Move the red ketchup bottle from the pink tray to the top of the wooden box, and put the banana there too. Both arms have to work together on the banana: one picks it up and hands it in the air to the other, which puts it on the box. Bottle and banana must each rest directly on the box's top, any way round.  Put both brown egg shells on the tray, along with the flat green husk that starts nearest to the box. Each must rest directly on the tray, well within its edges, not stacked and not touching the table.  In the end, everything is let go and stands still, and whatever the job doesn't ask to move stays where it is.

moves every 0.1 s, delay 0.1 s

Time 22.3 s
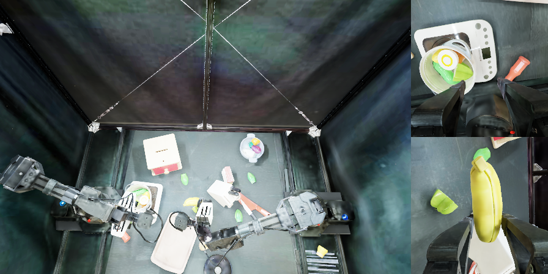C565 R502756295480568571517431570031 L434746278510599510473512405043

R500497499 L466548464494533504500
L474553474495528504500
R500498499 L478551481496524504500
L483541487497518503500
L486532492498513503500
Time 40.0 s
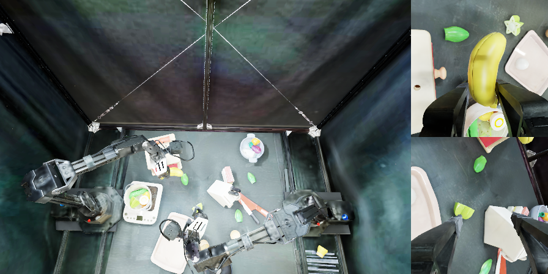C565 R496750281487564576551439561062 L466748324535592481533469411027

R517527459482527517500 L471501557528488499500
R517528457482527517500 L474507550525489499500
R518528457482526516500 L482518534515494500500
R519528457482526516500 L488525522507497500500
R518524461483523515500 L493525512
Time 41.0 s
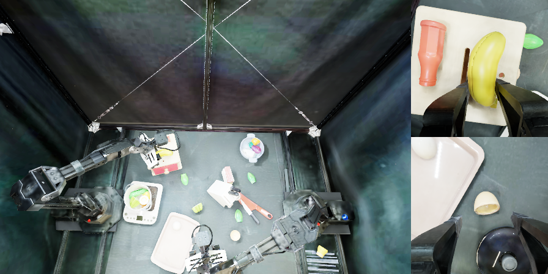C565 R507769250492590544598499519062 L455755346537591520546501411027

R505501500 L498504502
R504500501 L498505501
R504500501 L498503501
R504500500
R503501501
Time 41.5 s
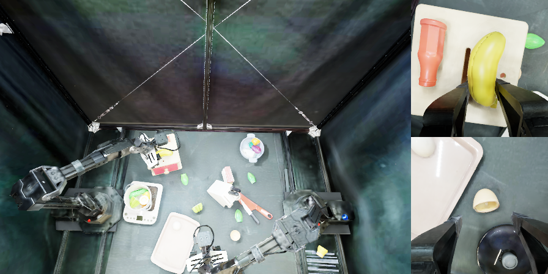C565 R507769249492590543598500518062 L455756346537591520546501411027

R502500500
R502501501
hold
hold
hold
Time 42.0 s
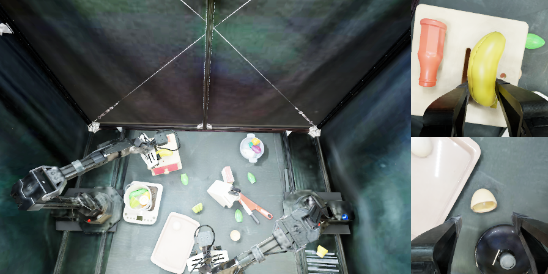C565 R508769249492590543598500518062 L455756346537591520546501411027

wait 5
R499509500500495500500 L500500501500500500524
R499519498499489499500 L500500500500500500524
R497528503500490499500 L501501498499501500516
R496532508500495500500 L504501494
R497530510 L501486492
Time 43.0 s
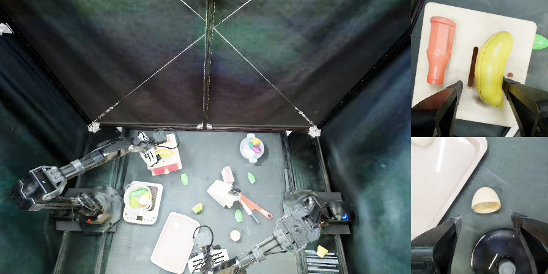C565 R508775249488590541596501527062 L453756348536591521548501412049

R498528512 L498470490
R499520511 L504468477501491499494
R499514509 L512470467502480497494
R501511506 L522486457503474497500
R501510505 L525500455503470498500
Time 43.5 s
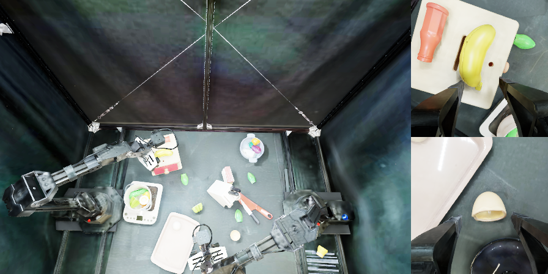C565 R507780251487591540596501529062 L454749339532592524563499423045

R501509505 L534507463503468499500
R500509506 L541508473503468500500
R501507504501501498471 L542517489503467499500
R500504503501500499471 L539527500503466498500
R499501501500500500482 L535534507503465498500
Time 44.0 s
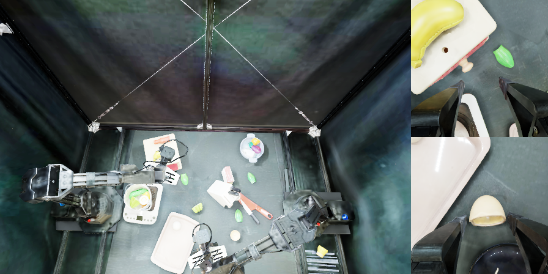C565 R507783252488590541596499528045 L468757326513591538595499469045

R500501499500500500494 L533537508502465498500
R499499500500500500494 L531533507502469498500
R499499500500500500494 L530529505502472497500
R499500499500500500504 L525518503502479497500
L521510502501485497500
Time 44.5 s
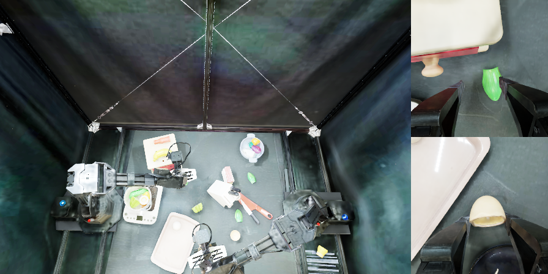C565 R507783252489590542596499528039 L478775329492591541598499521045

R500490498 L514501501501493497500
R501479495 L511495500501497497500
R500473494 L509491500501499497500
R499469493 L508491500501500497500
R498474492498499503500 L507491500501500497500
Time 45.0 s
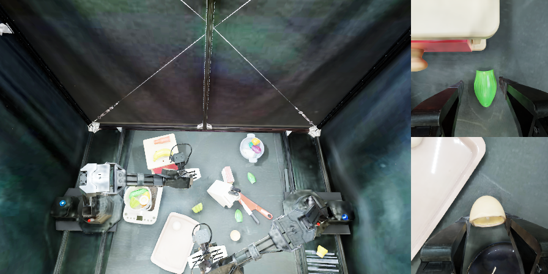C565 R508779253491590543596497527039 L481779330488591540595499530045

R498481492498499503500 L507491500501500497500
R498487492498498503500 L506492500
R498488493498499503500 L505492500
R498488493499499502500 L503494500
R499488494 L501496500
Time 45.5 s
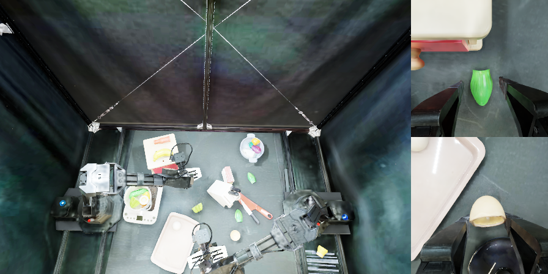C565 R508776252491590543596497526039 L482778330489591541595498530045

R499491494 L501497500
R500495496
R499497499
hold
hold
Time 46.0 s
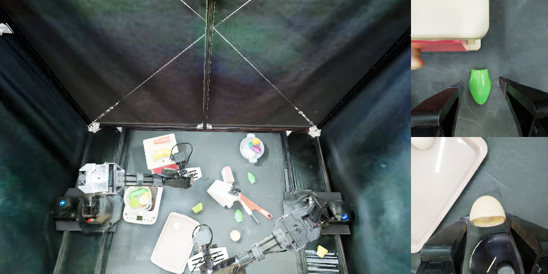C565 R507774251489590542596499527039 L482777330490591541595497530045

hold
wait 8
R493499498500492500500 L498507504500501500500
R485497496500485500500 L496513508501503500500
R474495492499475501500 L494518509
R466494491499469501500 L491521507
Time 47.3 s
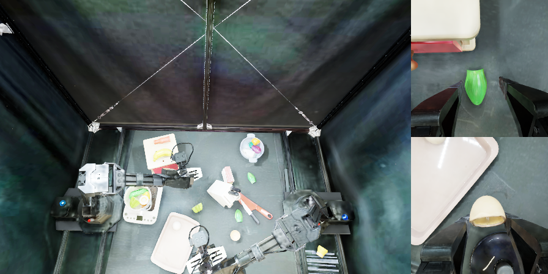C565 R504773249484590540592499540039 L484778331494590542596494527045

R462495491500466501500 L490521506499499503500
R461496492500466501500 L490518505499499504500
R461500493500466500500 L490516503499499503500
R461501492500466500500 L490516503500499503500
R463507492499471501500 L490515502500499503500
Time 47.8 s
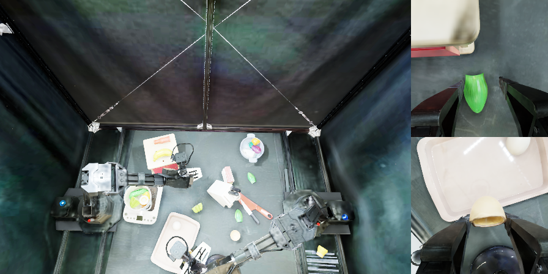C565 R489768243465590524555499583039 L484781332494590542596494526045

R466514493499475501500 L489514501499499503500
R476526495499486500500 L488514500499499503500
R482533496499495500500 L488515501499499503500
R490533499 L488513501499499504500
R495528501 L490511502499499503500
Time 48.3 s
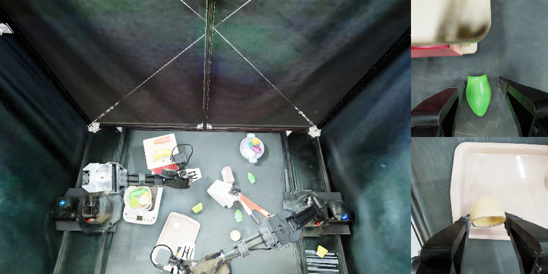C565 R478775240460590514530499595039 L483783332495590542596493526045

R497517502 L490510501499499503500
R499511503 L491509501499499503500
R499509504 L491509501500499503500
R500509504 L491509501500499503500
R500509503 L492508501499499503500
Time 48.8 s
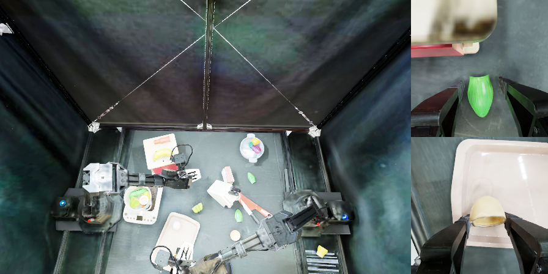C565 R477779240459590513529499596039 L482784332494590543596494526045

R500508504 L493507501
R501507502499501499519 L493507501
R500504504500501500519 L493507501
R501504502500500499513 L493508501499498502500
R501502501 L493507501
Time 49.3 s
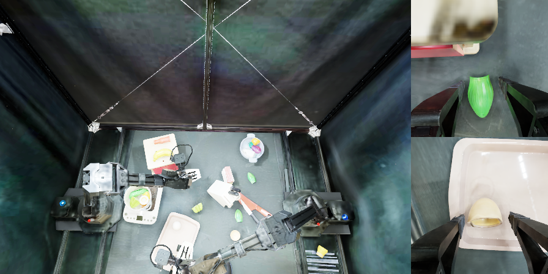C565 R477781240459590513530500595056 L482784332494590543596494526045

L493507501
L493508501
L493507501
R503488499 L493507501
R505475499 L493507500
R522464503500497500505 L493507501
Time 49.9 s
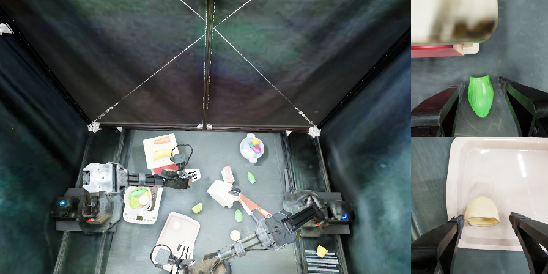C565 R478781241461591514530498595058 L482784332494590543596494526045

R535452506499494501505 L494506501
R550462512499489499500 L494506501
R559478514498485498500 L494507500
R564490518498484497500 L493508501
R565493520498485497500 L493507501
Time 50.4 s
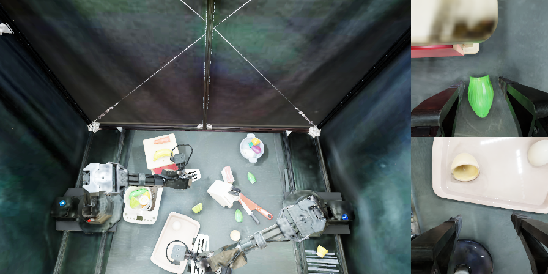C565 R497770246464593508515497599062 L482784332494590543596494526045

R565495522498485496500 L494507501
R566497522499485496500 L494506501
R565498522499485496500 L493507501
R564500521499485495500 L493507501
R557501519498487496500 L494507501
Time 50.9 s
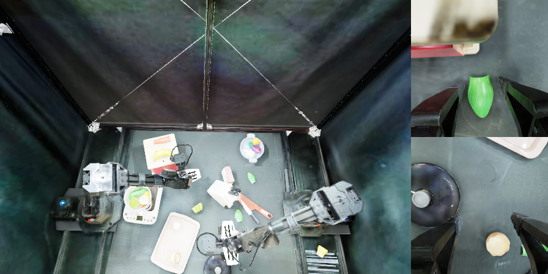C565 R526768256469595499489497599062 L482784332494590543596494526045

R551502516498490496500 L493507501
R538502512499493497500 L494507500
R528503508500495497500 L493507501
R515503504500497498500 L493507501
R508504501 L493507501
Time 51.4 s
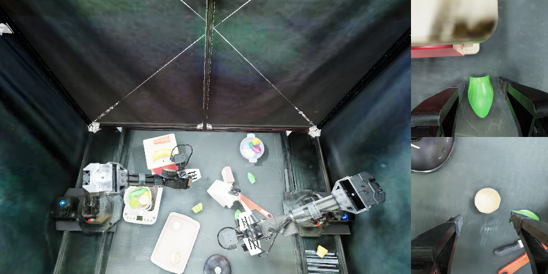C565 R544767263473596494475499597062 L482784332494590543596494526045

R503504500 L493507501
R502504500 L494506501
R502503499 L494507501
R502504500 L494506500
R501503500 L494506501
R501503500 L494506500
L494507501
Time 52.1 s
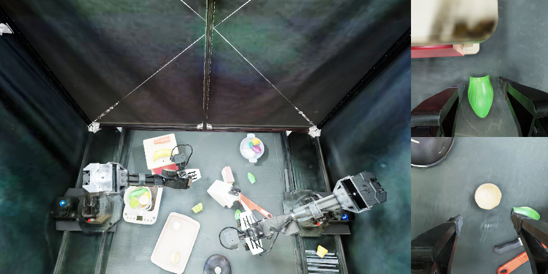C565 R545768263474596494474499597062 L482784332494590543596494526045

L494506501
L494506501
L494507500
L493507501
R496512502 L495502503499499504500
R492524504 L497497504499499505500
R491532503 L498498505499499504500
R491534501 L499500507
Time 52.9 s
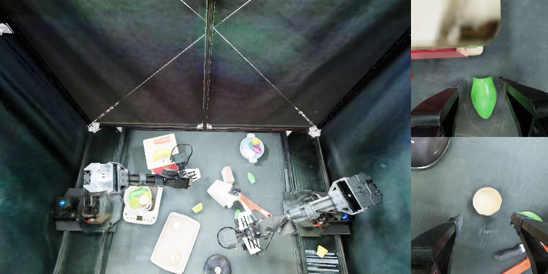C565 R544773263475597494474499597062 L481784332490590542596498527045

R494528499 L500503506
R495522499 L502504504
R497512500 L502506503
R500505500 L500508503
L500508502
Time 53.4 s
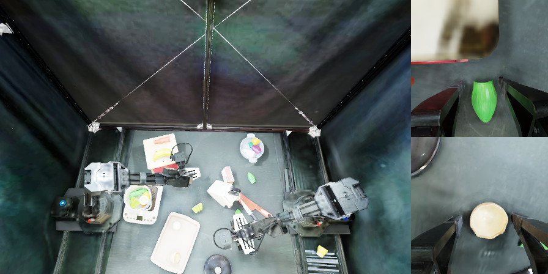C565 R541783263475597494474500597062 L481784333490590542596498527044

L499507501
L498507501
L499507501
R501500501500501499473 L498507501
R500499500500500500473 L498507501
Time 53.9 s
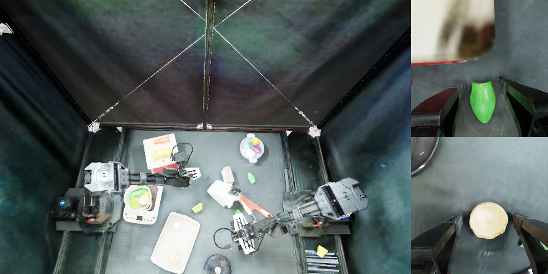C565 R541784263475597494474499597057 L481784333490590543596498526044

R499499500500500500484 L498508501
L498507501
L498507501
L499507501
R500488500 L498507501
R501478501 L498507501
R500472500 L498507501
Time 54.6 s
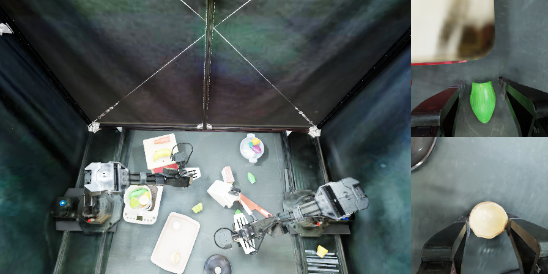C565 R543783264477597495474499597039 L481784333490590543596498526044

R498470499 L499507501
R497479498 L498507501
R496488498 L498507501
R496493498 L499507501
R495494497 L498507501
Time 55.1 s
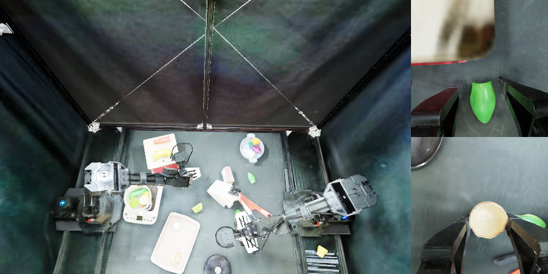C565 R544776264477597495475499597039 L481784333490590543596498526044

R495494498 L497508501
R495495498 L499507501
R496495498 L498507501
R497497499 L498507501
L498507501
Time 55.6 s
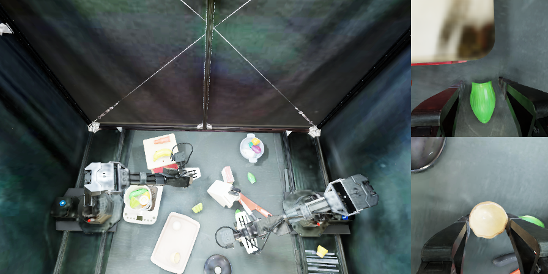C565 R543775264476597494475499597039 L481784333490590543596498526044

L498507501
L498507501
L498507501
R485498498499505500500 L499502499499499500500
R470498497500511500500 L500497498499499498500
R451498496500518499500 L500498496
R437498495501522499500 L500500496
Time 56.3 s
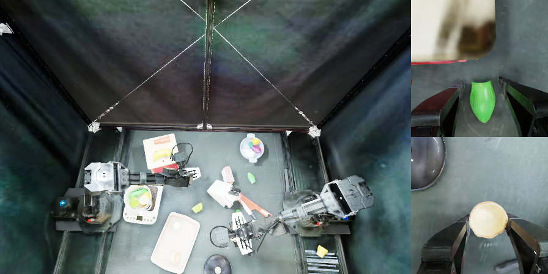C565 R535773263474596495483500599039 L481784333491590542596497527044

R429498494501525499500 L500501497
R426497495501526499500 L499504498
R425496494501526499500 L500503497
R425496495501526499500 L498503498
R425494494501525500500 L498503498500500501477
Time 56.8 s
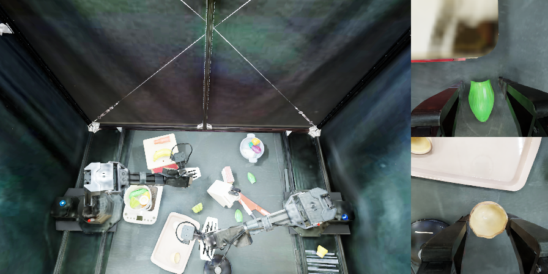C565 R503771259475597506523500597039 L482784333492590542596496528044

R426493494501525500500 L497503498500500501477
R434500495501523500500 L497503497500500501487
R445507497501519500500 L498503497500500501494
R466507499501512500500 L498503498500500502494
R481514500500506500500 L498503498499501501495
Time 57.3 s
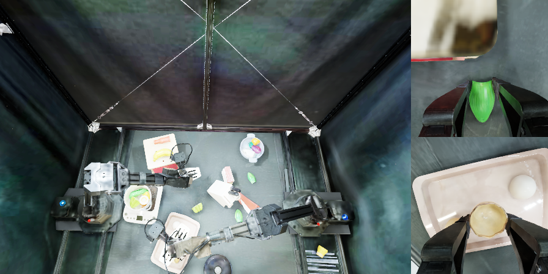C565 R474773256479597514554499584039 L482784333492590542596495528027

R487521500500503501500 L498503497499501501505
R492522501 L499502498
R495516502 L499502499
R497505501 L499498498
R500502502 L499495499
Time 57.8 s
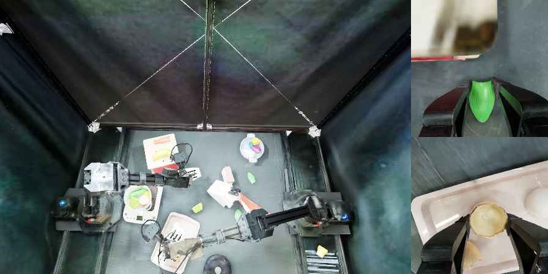C565 R469782256479597515557500582039 L482784333492590543596495528027

R502501503 L499492500
R502500502 L500489500
R501498503 L500490501
R502498502 L503490501
R501497502 L504491502
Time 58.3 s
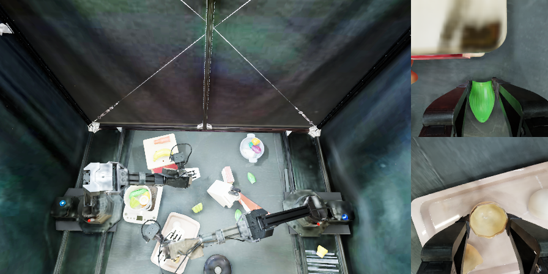C565 R469783256479597515557500582039 L480784332490591541596498528027

R501497502 L504492502
R501498501 L503492502
R500497500 L504492502
R499497500 L503494501
R499498500 L503496501
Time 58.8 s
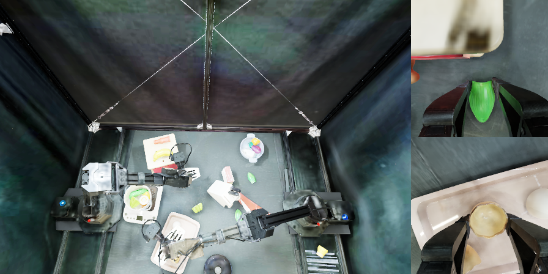C565 R469783256479597516558499582038 L481783332490591541596497528027

R499498500 L502498502
R499498500 L503497502
R499498499 L501498502
R499498499 L501499501
L502499501
R499498500 L502499500
R499498500
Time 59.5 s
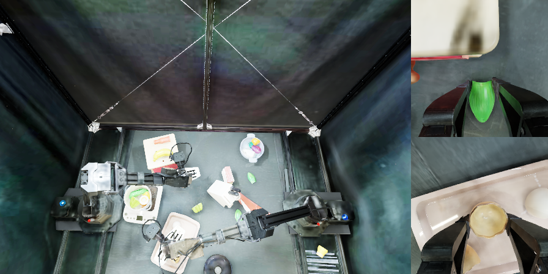C565 R470783256480597516558499582038 L481782332491590542596497527027

R499498499
R499498499
hold
R499498499
R500498499
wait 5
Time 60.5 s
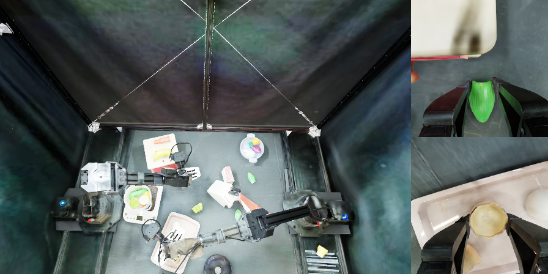C565 R469783256479597516558500581038 L481782332491590542596497527027

hold
hold
hold
hold
hold
R500500499500500500520
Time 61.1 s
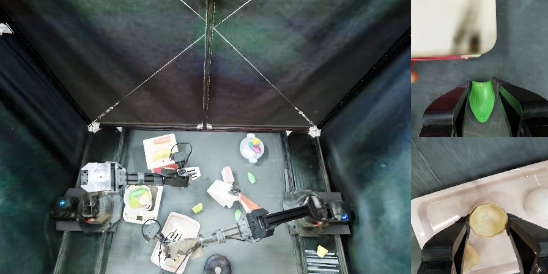C565 R469783256479597516558499581038 L481782332491590542596497527027

R500500500500500500520
R500500500500500500512
hold
hold
hold
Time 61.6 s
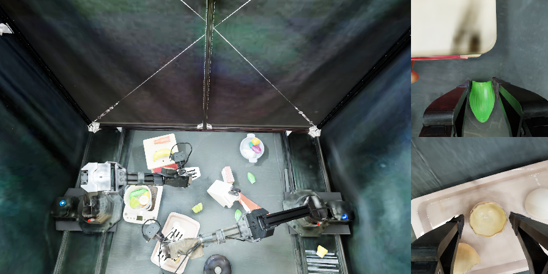C565 R469783256479597516558499581057 L481782332491590542596497527027

hold
R501485498 L500498495500505500500
R503471498 L501495489500510500500
R515454501 L502490479500518500500
R527442501 L501487473501523500500
R544446505 L501487469501526501500
R556455508 L500486469500527501500
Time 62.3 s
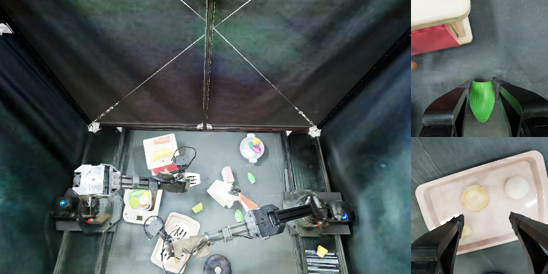C565 R476767258479597516559499581057 L483778325501590543600496506027

R562462508 L500487469500527501500
R563467509 L500487469500526500500
R563467510 L499490468500526500500
R563469510 L500491468500526500500
R561470509 L500493467500526501500
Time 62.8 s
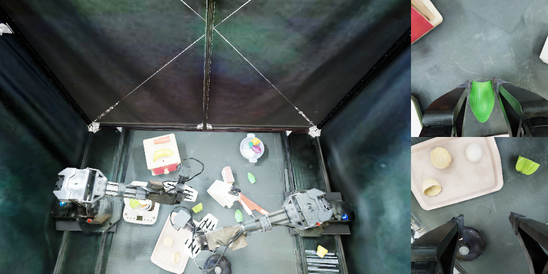C565 R502746263478596515559501581057 L485771311518590539594496465027

R560472510 L499496466500526501500
R547481507501499497500 L500499465500526501500
R535490504501499497500 L500500465500526501500
R519501501501499497500 L500502465499527501500
R508508498501499496500 L500502465499526500500
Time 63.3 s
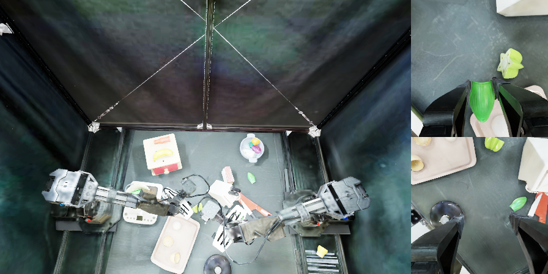C565 R522731267476596515559502581057 L487769296532590529571497430027

R502512498501499496500 L500503465499526500500
R500512497501499497500 L500504465500526501500
R500512497501499497500 L500503464500526501500
R500512497501499497500 L500503464499526500500
R499511497501499497500 L500504465499525500500
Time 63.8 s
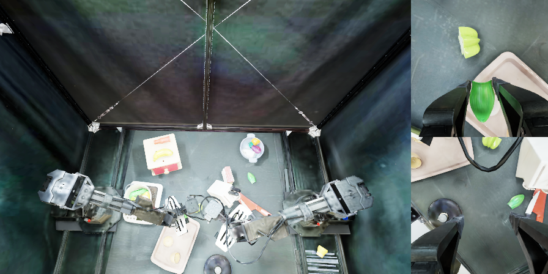C565 R524731267477596515559502581057 L488769280540591514537498407027

R499509498 L501503465499525500500
R499506499 L500505465499525501500
R500503499 L501506465499525501500
L503513469499521500500
L505518471499517500500
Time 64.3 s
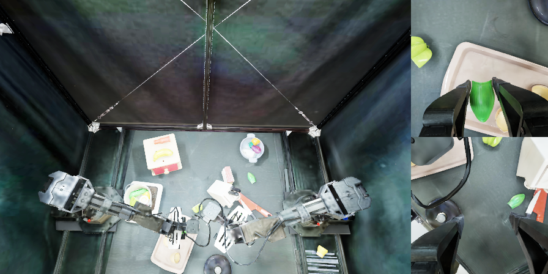C565 R524733267478596515558500581057 L488770266541591497497498400027

L504526478499509500500
L504531485499503500500
L502530492
L499526497
L496518500
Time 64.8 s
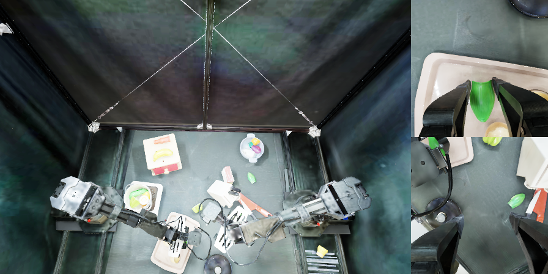C565 R524733267479597515558500581057 L490780258541591491485497401027

L496511500
L496507501
L496507500
L495507501
L496506500
L497505500500500501514
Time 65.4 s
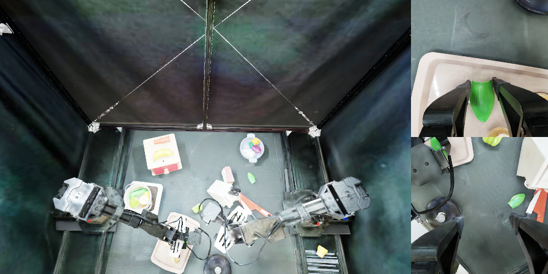C565 R524733267479597515558500581057 L490782258541591491485497401027

L498503500499500500513
L499502500499500500508
hold
hold
hold
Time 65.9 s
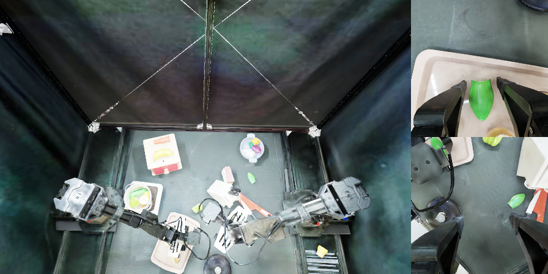C565 R524733267479597515558500581057 L489783258540591491486496401039

L497487502
L495473502
L489454504
L484443505
L485449505
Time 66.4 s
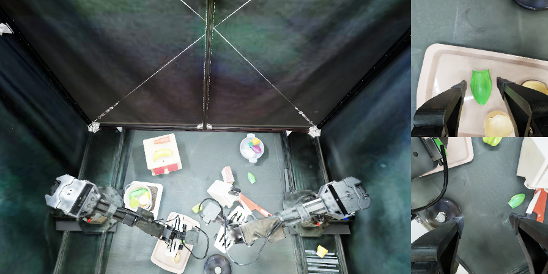C565 R524733267479597515558500581057 L486774259539592491485497401039

L486462504
L492479501
L496490500
L499495500
L500496499
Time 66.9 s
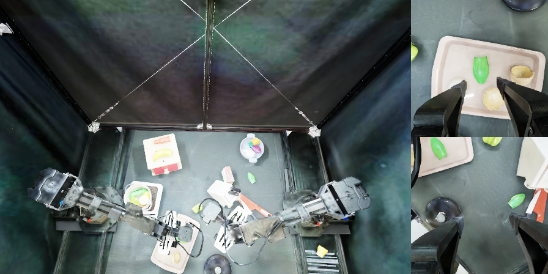C565 R524733267479597515558500581057 L482763261540591491486497401039

L500497499
L500497499
L501497499
hold
hold
hold
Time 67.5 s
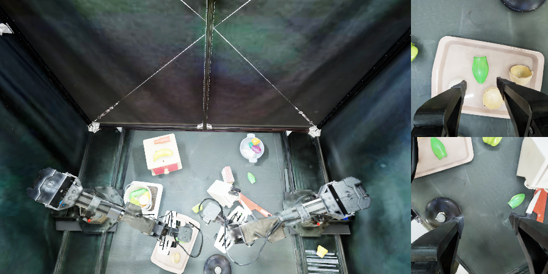C565 R524733267479597515558500581057 L482763261540591491486497401039

hold
hold
hold
hold
hold
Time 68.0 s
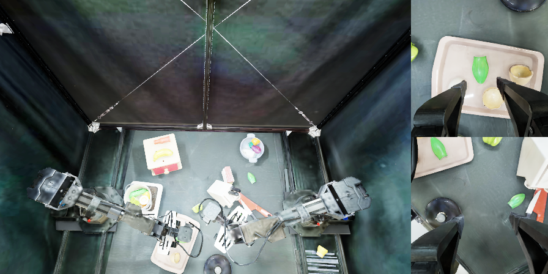C565 R524733267479597515558500581057 L482763261540591491485497401039

hold
hold
hold
hold
hold
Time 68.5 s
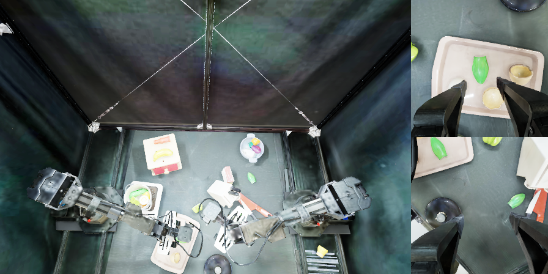C565 R524733267479597515558500581057 L482763261540591491485497401039

done
